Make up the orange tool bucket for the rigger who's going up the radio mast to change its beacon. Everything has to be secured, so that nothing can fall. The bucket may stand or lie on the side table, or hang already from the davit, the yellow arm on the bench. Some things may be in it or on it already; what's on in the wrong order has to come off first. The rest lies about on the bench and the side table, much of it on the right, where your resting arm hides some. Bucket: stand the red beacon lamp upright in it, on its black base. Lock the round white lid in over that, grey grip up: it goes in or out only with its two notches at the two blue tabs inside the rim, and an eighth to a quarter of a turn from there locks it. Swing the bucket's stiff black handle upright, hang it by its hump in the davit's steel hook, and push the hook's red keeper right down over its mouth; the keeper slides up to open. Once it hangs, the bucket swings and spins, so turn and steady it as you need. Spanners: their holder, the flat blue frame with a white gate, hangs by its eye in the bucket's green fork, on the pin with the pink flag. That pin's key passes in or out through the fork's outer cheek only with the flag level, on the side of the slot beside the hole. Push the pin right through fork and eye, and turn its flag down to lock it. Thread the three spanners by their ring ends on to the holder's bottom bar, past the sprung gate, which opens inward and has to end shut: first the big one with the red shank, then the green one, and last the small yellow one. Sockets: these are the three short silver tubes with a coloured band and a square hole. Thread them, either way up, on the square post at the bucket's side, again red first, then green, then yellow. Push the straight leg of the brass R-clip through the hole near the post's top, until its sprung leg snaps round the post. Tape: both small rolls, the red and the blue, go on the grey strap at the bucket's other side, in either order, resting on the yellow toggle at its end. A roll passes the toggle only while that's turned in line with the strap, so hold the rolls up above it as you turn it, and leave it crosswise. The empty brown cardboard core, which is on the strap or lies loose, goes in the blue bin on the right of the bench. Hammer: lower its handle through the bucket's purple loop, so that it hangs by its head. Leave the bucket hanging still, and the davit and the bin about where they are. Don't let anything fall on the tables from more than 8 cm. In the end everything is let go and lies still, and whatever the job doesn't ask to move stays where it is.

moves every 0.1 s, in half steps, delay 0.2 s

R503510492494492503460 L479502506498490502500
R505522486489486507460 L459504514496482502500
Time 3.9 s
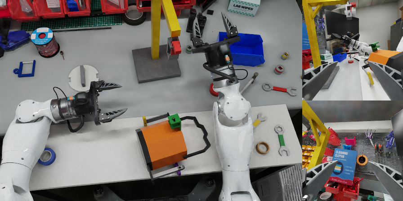C564 R543649400474452584596490524077e566713264 L479689349598490519520510402077e407676260

R512528481487484507468 L434510516494476503500
R510532481485482507487 L426512517492472503500
R510526481485484507500 L432512514492476503500
R510526481485486507500 L433514512494478503500
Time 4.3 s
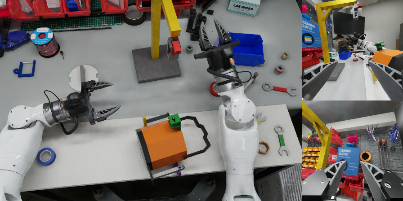C564 R544654396465459584592500539031e569714261 L467690353593492536537506407077e403673253

R510524481487484507500 L428512514494476503500
R510526481485484507500 L423514513492474503500
R509516489492492503500 L451508506496484502500
R507514487492492503500 L453510504496486502500
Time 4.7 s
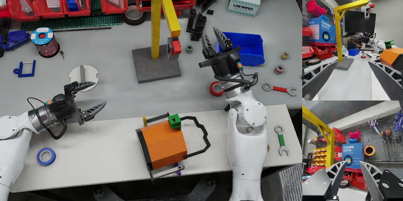C564 R545659393457465583587509548031e572715258 L455692356587496550550503413077e399671247

R506522480485486507500 L439510511494480501500
R510524479483484507500 L425512513494474501500
R508524479483484507500 L425512509494474501500
R508524477483486507500 L425514507492476501500
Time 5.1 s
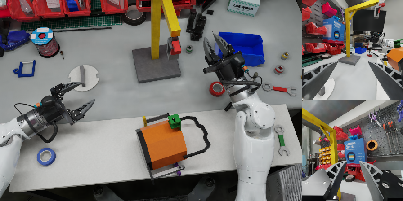C564 R546664389450472582581518556031e575715256 L442694359578498563563500422077e396667241

R508524477483486507500 L425514509492476503500
R508522477483486507500 L425514509494474503500
R510522477483486507500 L425512505494474501500
R508522475483486509500 L427514506492476501500
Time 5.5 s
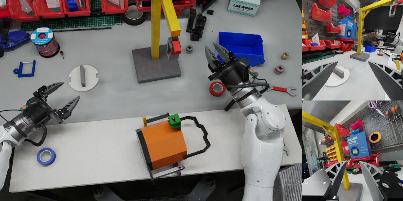C564 R546668385443478579574528561031e579715254 L429696361566502575575498434077e395663236

R508522475483486509500 L427514506492476501500
R506522472481486506500 L425512505494474501500
R508522475481488506500 L427514504494476503500
R508520473481488506500 L429512504494476503500
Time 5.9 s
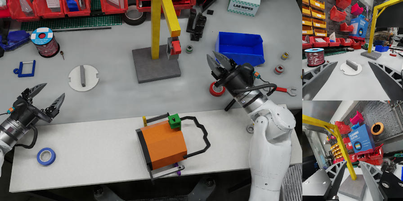C564 R547673379436485575565541564031e582715252 L413698363552506585586495449077e393660231

R509520471481488506500 L427510506494474501500
R508518473481488506500 L429512504492476501500
R507520470481488506500 L430512502492476501500
R509520469481488508500e536492481 L428510502494474501500
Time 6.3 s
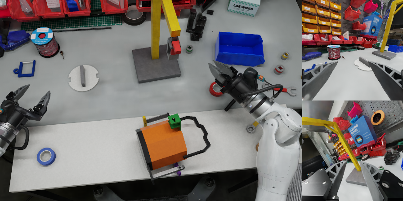C564 R548677373428492569555555563031e586714250 L397701365533511594594494467077e393656228

R509520471481490506500e542488480 L432512500494476499500
R507528468478490504500 L432510498494476499500
R503524462477488506500 L428510498494474501500
R509518467479490506500e532490479 L434510498494476501500
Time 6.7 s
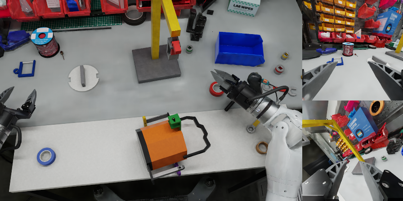C564 R549681367424497564547565559031e592712247 L384702365518514597598493483077e392654226

R511518465479492508500e559476467 L434506492494476501500
R510528459475490506500 L431502488494474501500
R506530460478490504500 L437502486494478501500
R506526458478492504500 L439500483492478501500
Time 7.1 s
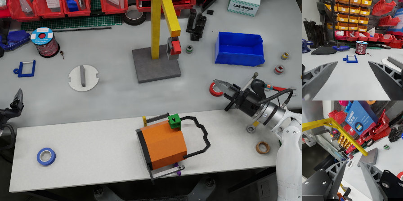C564 R551684359419501559538577551031e600709242 L370703364499518598600494502077e392651224

R506526452475492506500e564454456 L434496476490474501500
R508526459480492504500e556456463 L442490477494478501500
R508528457478492504500 L442488475494476503500
R508524451473494506500 L439490468492474503500
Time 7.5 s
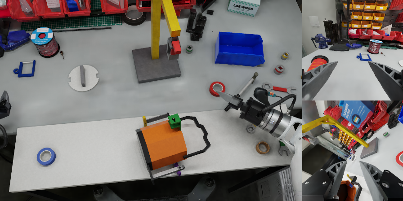C564 R552687349415506552530587539031e612700233 L355703359480524595598496521077e392647221

R510520457478496504500e544450462 L448486471494478501500
R510520453478494504500e542446462 L445484469494478501500
R511522447473494506500 L443482465492474503500
R510522453478496504500 L447482467492476503500
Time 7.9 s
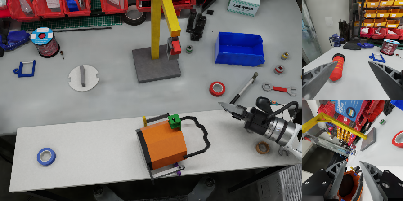C564 R554690341413509548524593527031e619693227 L345703354466529589593498536077e393643219

R511520445475496506500e532440459 L475486484498490502500
R512518433469496509500e538420453 L492492495
R508520453478498504500
R510522453478498504500
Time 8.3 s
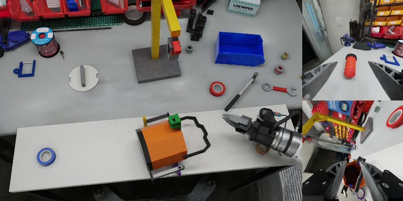C564 R556692330411511543517598510031e625682219 L339700350457531585589501546077e393641217

R512516439471496507500e521422466
R508516453478498504500e520428478
R506520454478498502500
R506516450475498506500
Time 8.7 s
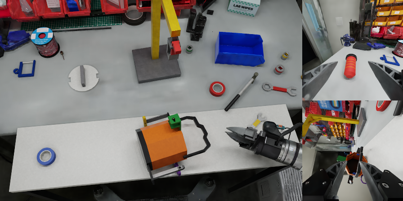C564 R558695319409515540512599492031e629668212 L339700350457531585589501545077e393641217

R506518452477500506500
R503514470488500503500
R489510487492498501500
R478506494494500501500
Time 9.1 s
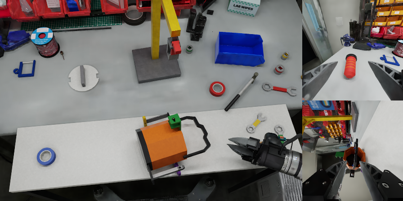C564 R559698312409516538509598480031e630660210 L339700350457531585589501545077e393641217

R476508496494500501500
R480506496
R482508494496498500500
R484506495496498502500
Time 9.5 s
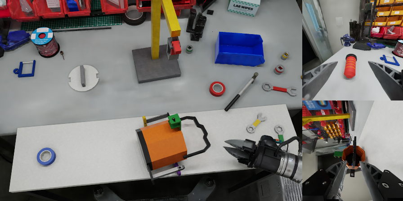C564 R555699312409516538508597477031e630659210 L339700350457531585589501545077e393641217

R484506497e498514498
R484506499496500502500e496516498
R488500499
R494498499
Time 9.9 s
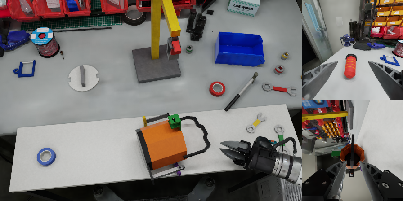C564 R552700311408517536508596474031e631659211 L339700350457531585589501545077e393641217

hold
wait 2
R488500505 L496516504498502498500
R479502508 L489532507498504498500
R469504509 L485548509498506500500
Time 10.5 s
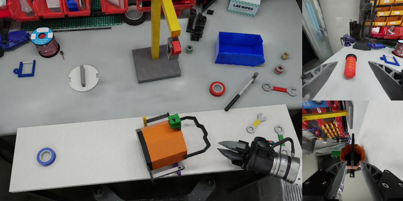C564 R551700312409517537507596474030e631660212 L338700350457531585589500545077e393642218

R469504511 L487554509498508500500
R471502509 L489548509498506498500
R475502508 L493540509
R479502506e501510510 L497534508
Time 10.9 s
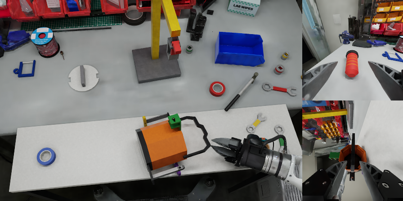C564 R546701314409517537508596474030e632660215 L335708351461532587591500541077e392647221

R482502504e499510506 L501530506
R488500505 L501520506
R490500501 L500518504
R490500503 L500518504
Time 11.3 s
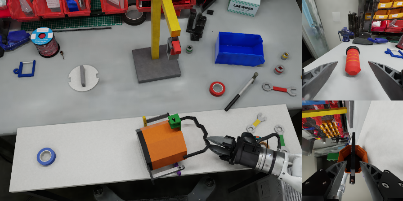C564 R542702316409517537508596474030e632660218 L334713353462532587591500541077e392651224

R488500503 L499520506
R488502503 L501520506
R490502503 L502516504
R494500499 L502512502
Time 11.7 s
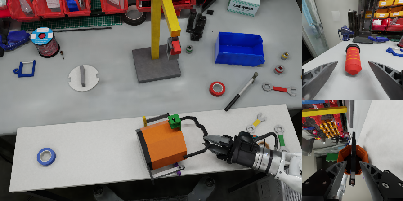C564 R540702316409517537508596474030e633660220 L334715354462532587591500541077e392652225

L502508500
L502506500
L502506500
L502506500
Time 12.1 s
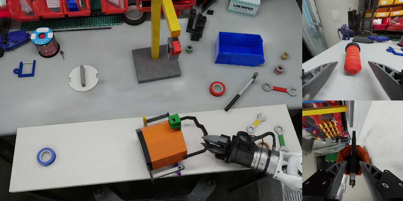C564 R539702316408517536507596474030e633660221 L334717354462532587591500540077e392653226

L502504500
L500504500
hold
hold
L502504500
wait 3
R500500500500500498469 L500506502498500500460
R500500500500500498469 L500508504498500500460
R500500502500500500484 L500504504500500500460
R500500502500500500491 L500500502500500500460
R500500500500500500491 L500498502500500500460
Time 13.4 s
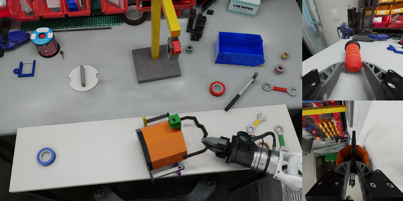C564 R539702316408518536508596474009e633660220 L334718354462533586591500540042e392654226

R500500500500500500491 L500498502500500500460
L500500500500500500460
hold
R498492502504498496491 L500480502
R494486503509494493491 L500460502
R490476505513490489491 L511440509505506510490
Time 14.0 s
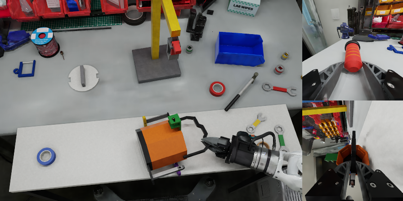C564 R539702316408518536509596475009e633660221 L334718354462534586592500540042e392653226

R487470507515490485491 L522430518508512519490
R490476505513492489491 L519454514507508513490
R488472505515490487491 L526468518509510517490
R485464509522486484491 L542476526510516527490
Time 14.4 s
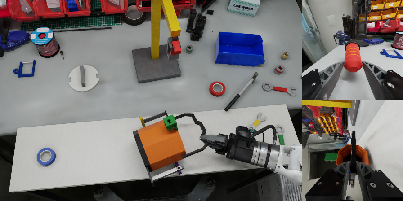C564 R537698317408523532519597484009e633659223 L339708357465528590594506534042e392651224

R481456510526484480491 L556484527509520529490
R481456510524484478491 L560488525507522529490
R481456510526484478491 L559486519505520529490
R481458510526484480491 L559482517507520529490
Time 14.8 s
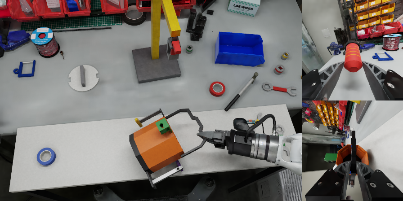C564 R534691318409532526533594501009e634657228 L349703363474515595594525522042e392652225

R481460512526484480491 L559480513507520529490
R483462513526484480491 L557482511505520529490
R483462513526484480491 L559480509503520530490
R483464513524484480491 L558480507503518530490
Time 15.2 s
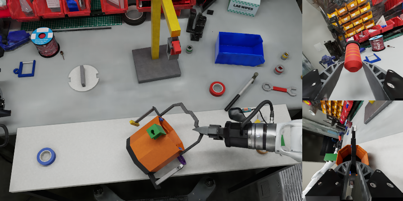C564 R530684320411541521545586522009e635653235 L361699366487506599589545509042e392653225

R485464515524486480491 L556476505505520531490
R485466515526486480491 L552472503505520531490
R483468515526484480491 L548472504503518530490
R483470513526484480491 L547470508501520530490
